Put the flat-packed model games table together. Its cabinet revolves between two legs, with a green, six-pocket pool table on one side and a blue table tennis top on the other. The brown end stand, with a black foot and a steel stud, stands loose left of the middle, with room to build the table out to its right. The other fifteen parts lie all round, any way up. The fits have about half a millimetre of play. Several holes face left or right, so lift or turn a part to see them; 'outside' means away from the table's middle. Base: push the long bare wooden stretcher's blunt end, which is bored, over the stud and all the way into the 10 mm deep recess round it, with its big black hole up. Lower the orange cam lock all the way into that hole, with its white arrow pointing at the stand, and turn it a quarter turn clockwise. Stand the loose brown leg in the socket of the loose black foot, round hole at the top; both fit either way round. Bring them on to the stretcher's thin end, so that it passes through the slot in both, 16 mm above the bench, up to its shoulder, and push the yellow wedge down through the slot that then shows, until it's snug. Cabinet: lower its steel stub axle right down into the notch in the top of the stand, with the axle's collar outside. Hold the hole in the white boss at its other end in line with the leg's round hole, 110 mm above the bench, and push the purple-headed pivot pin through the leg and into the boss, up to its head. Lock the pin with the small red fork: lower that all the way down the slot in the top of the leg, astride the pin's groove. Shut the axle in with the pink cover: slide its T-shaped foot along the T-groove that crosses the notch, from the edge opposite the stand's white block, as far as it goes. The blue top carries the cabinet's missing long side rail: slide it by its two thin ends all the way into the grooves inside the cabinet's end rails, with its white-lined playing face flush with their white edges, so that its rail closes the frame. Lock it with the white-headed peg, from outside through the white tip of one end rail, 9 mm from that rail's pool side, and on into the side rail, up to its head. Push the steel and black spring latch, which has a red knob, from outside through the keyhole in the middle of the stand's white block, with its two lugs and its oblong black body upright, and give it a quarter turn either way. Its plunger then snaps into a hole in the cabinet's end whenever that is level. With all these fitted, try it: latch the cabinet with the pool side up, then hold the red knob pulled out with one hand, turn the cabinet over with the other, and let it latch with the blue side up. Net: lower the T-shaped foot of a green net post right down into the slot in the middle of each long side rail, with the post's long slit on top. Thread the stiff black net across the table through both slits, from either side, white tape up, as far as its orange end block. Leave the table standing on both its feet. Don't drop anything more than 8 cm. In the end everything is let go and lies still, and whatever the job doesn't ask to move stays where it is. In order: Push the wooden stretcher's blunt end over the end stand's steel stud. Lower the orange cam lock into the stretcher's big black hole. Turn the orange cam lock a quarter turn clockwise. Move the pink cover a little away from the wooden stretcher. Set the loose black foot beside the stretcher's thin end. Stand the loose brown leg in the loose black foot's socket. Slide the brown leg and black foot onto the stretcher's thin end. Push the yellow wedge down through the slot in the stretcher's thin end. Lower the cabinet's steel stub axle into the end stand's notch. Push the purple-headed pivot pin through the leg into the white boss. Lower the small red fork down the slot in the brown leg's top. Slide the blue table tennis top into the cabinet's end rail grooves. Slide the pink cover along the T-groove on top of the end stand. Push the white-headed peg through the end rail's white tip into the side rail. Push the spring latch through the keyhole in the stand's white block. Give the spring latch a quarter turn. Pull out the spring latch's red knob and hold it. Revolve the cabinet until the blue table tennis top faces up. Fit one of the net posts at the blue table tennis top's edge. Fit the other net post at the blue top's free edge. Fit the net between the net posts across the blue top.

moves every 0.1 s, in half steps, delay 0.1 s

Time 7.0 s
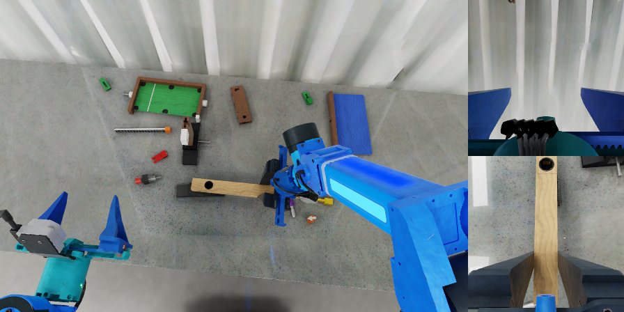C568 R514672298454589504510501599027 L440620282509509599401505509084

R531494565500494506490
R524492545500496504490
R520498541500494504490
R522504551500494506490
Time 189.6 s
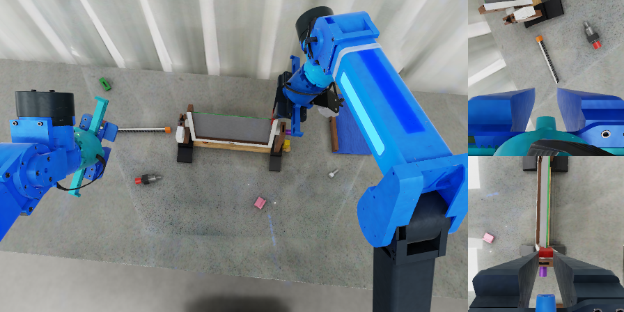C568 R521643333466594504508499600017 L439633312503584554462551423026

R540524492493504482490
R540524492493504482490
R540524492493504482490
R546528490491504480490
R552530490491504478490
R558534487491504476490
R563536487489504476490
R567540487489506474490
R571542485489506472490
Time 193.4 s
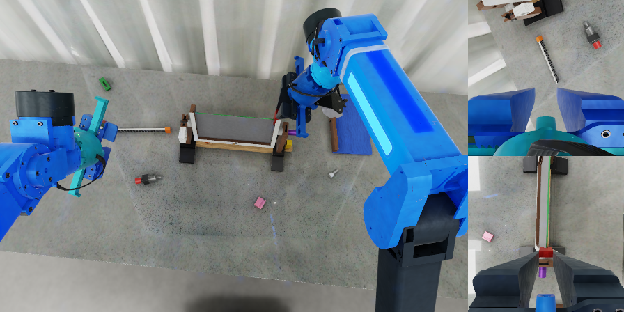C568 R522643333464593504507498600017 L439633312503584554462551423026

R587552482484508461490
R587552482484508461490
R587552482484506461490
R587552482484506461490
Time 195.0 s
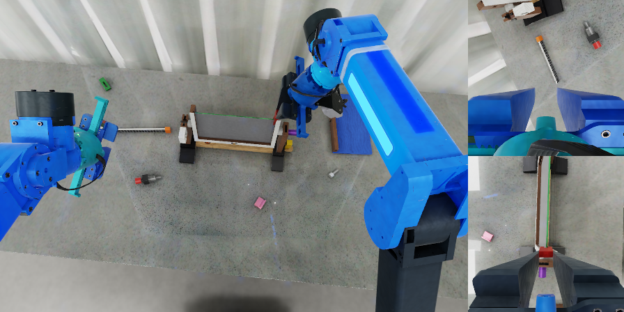C568 R522643333464593504507498600017 L439633312503584554462551423026

R599568480482508457490
R599570480482508455490
R601572480482508455490
R601572478482508455490
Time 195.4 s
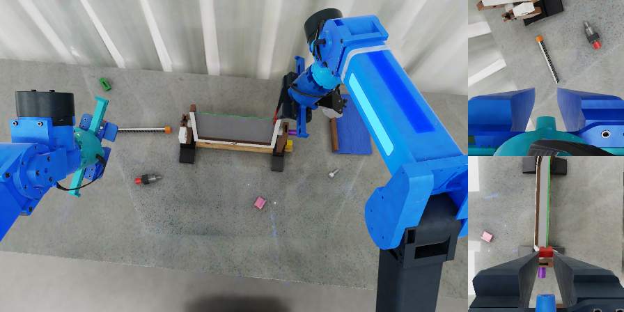C568 R522643333463593505507498600017 L439633312503584554462551423026

R601570480482508455490
R601570478482508453490
R601570478482506453490
R601570478482506453490
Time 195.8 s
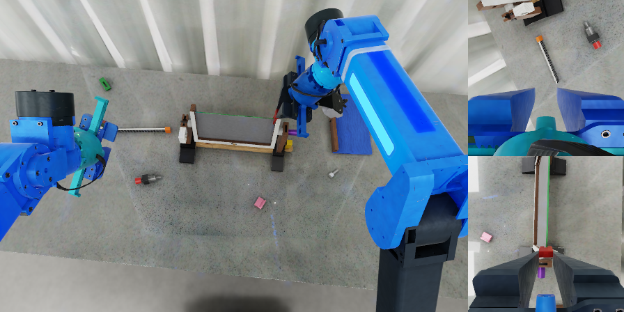C568 R522643333463593505507497600017 L439633312503584554462551423026

R601570476482508453490
R601570476482508453490
R601570476482508453490
R601570476480508453490
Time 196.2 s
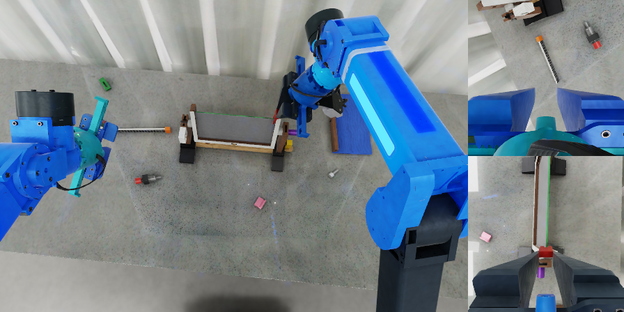C568 R522643333463593506506497600017 L439633312503584554462551423026

R601570476480508453490
R601572476480508453490
R601570476480508453490
R601570474480508453490
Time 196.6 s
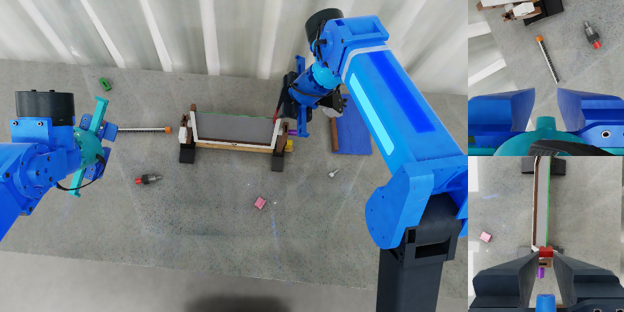C568 R523643334463593505506497600017 L439633312503584554462551423026

R601570474480508453490
R601570474482508453490
R619568469480508453490
R633566464480508453490
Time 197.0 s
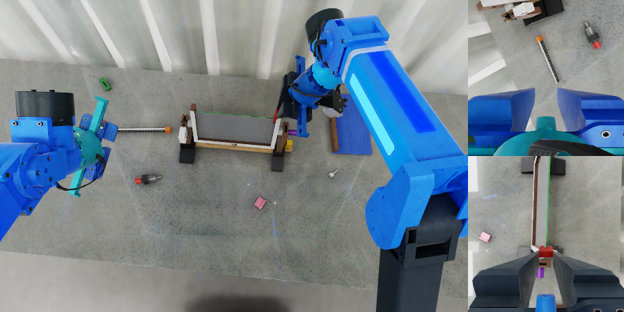C568 R523643334462592506506496600017 L439633312503584554462551423026

R631566464480508453490
R631566464480508451490
R622566463480508451490
R622566463478508451490
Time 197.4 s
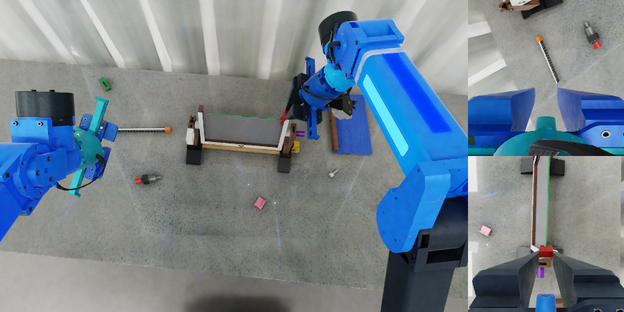C568 R527643333462592506507496600017 L439633312503584554462551423026

R624564463478508451490
R622564461478508453490
R616564461478506453490
R610564463478506453490
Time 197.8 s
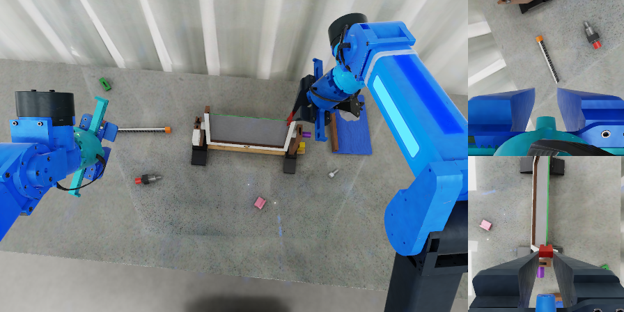C568 R532643332462592507507495600017 L439633312503584554462551423026

R604564463478506453490
R600562464478508453490
R598562462476508453490
R598564464476508453490
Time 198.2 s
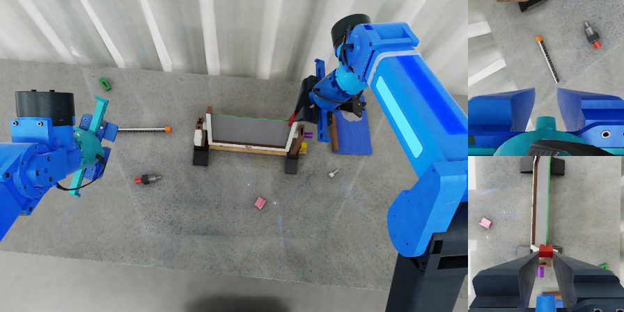C568 R532643332462592507507495600017 L439633312503584554462551423026

R599564466476508453490
R599564466476508453490
R601564468478508453490
R601562466478508453490
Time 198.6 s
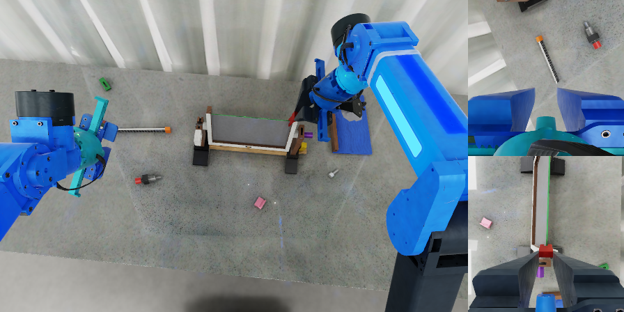C568 R532643332462592507507495600017 L439633312503584554462551423026

R600562464478508453490
R601564466478508453490
R601564466478508453490
R601562466476508453490
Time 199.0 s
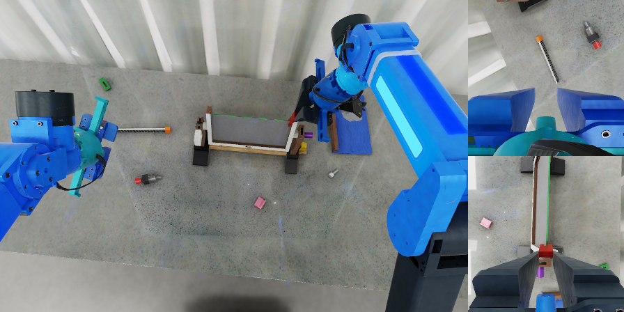C568 R532643332462592507507495600017 L439633312503584554462551423026

R601564466476508453490
R600564464478508453490
R601564466478508453490
R599562466478508453490
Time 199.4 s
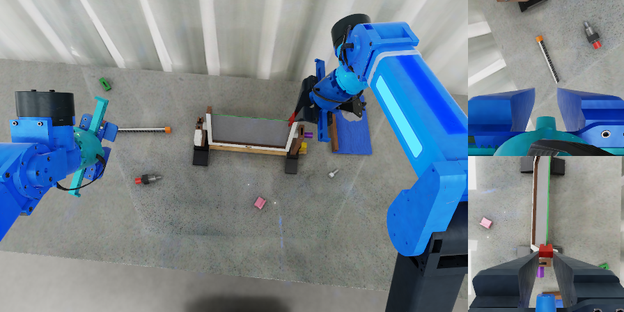C568 R532643332462592507507495600017 L439633312503584554462551423026

R599562466476508453490
R601564466478508453490
R601562466478508453490
R601562466478508453490
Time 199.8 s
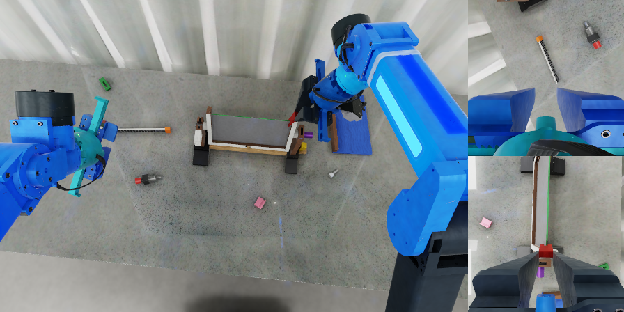C568 R532643332462592507507495600017 L439633312503584554462551423026

R599562466478508453490
R599564466478508453490
R599558468476508451490
R597554470476508449490
R597550470476508449490
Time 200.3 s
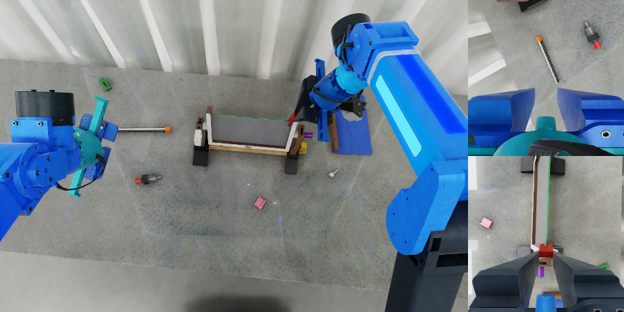C568 R532643332463593506507497600017 L439633312503584554462551423026

R597546470478510447490
R593546470480508451490
R587548470480508455490
R583548472480506457490
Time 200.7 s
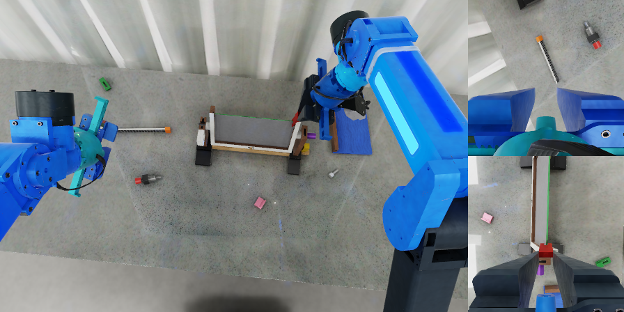C568 R534643332467594505508498600017 L439633312503584554462551423026

R583546470482506459490
R583546470482506459490
R583548470480506459490
R583546470480506459490
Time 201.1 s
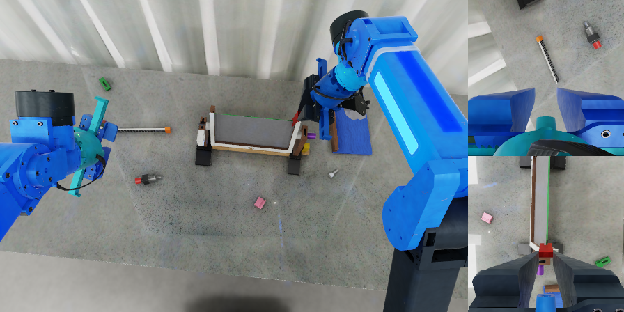C568 R534643332467594505508498600017 L439633312503584554462551423026

R583546470482506459490
R583546470482506459490
R583548470482506459490
R583546470480506459490
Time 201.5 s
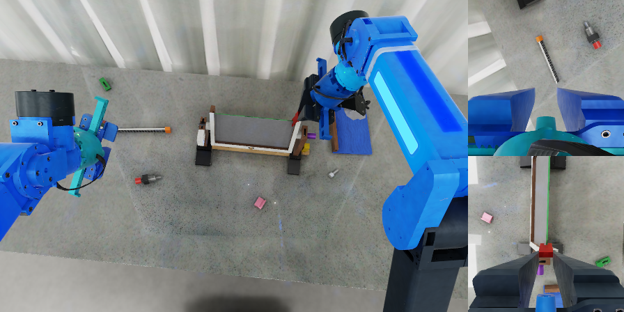C568 R534643332467594505508498600017 L439633312503584554462551423026

R583546470480506459490
R583548470480506459490
R583546470482506459490
R583546470482506459490
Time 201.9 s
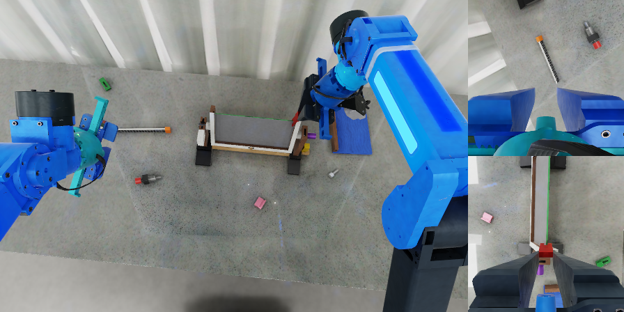C568 R534643332467594504508498600017 L439633312503584554462551423026

R577542473482506461490
R571538477484506465490
R565534479487506469490
R559530481489506470490
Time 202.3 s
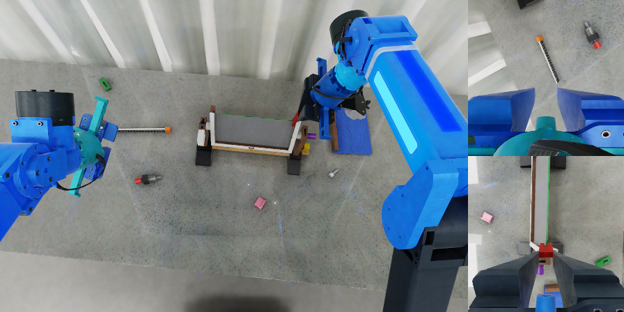C568 R534643332468595504508498600017 L439633312503584554462551423026

R553526484489504474490
R550522488491504476490
R548514488491504476490
R546506488491504476490
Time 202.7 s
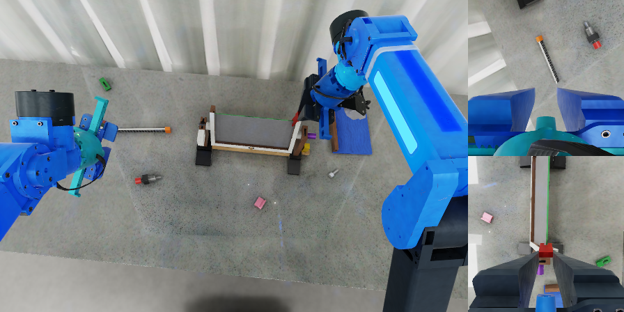C568 R534643332468595504508498600017 L439633312503584554462551423026

R544498488491504476490
R538490492493504480490
R528484495495504484490
R522480495495502488490
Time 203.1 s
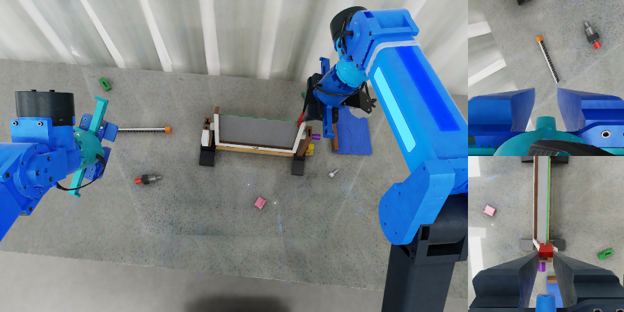C568 R536642331473596502509501600017 L439633312503584554462551423026

R518480495496502490490
R516480495496502492490
R516488495498502492490
R516496493498502492490
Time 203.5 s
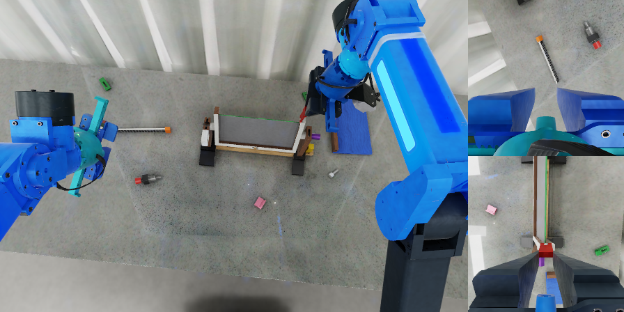C568 R537638332475597502509501600017 L439633312503584554462551423026

R512500493496502494490
R512500493498502494490
R510500496
R508498496
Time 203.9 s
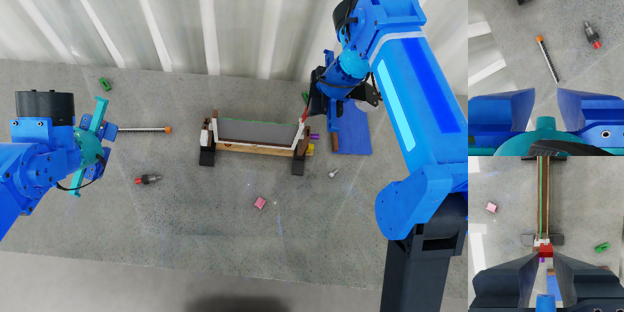C568 R538638332476597501510501599017 L439633312503584554462551423026

R508500498
R506500498
R506500498
R504500500
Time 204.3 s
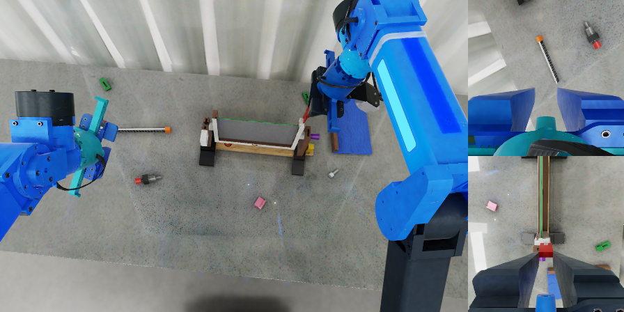C568 R538638331477597501510501599017 L439633312503584554462551423026

hold
hold
hold
hold
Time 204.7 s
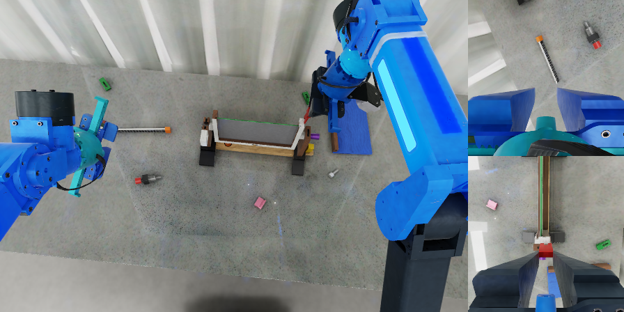C568 R539638331478598501510502599017 L439633312503584554462551423026

R502494500
R502488500
R508490494498500496490
R513498485496500492490
R513508485496498494490
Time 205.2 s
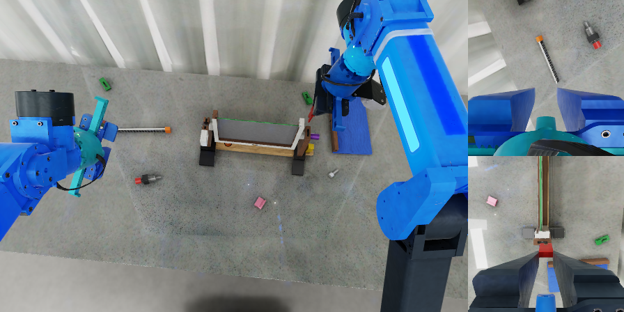C568 R541636330483598500511502599017 L439633312503584554462551423026

R510510490
R502514498
R496516504
R490518506
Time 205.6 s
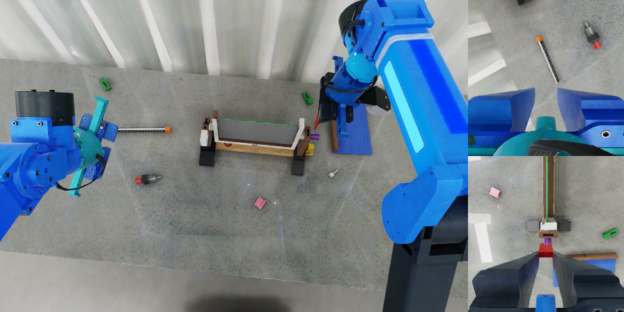C568 R544639328484599498511504599017 L439633312503584554462551423026

R490518504
R492510504
R492506504
R490508504
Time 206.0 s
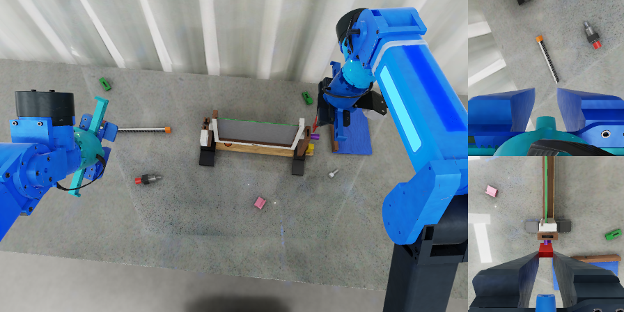C568 R544643329484599498511504599017 L439633312503584554462551423026

R490508502
R492508502
R492510502
R490510504
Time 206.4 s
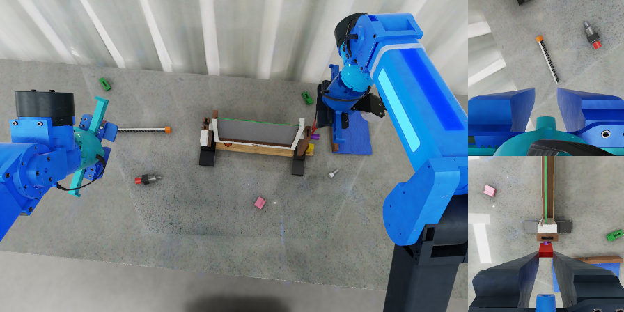C568 R544646329484599498511504599017 L439633312503584554462551423026

R490504504
R490498502
R490498500
R490498500
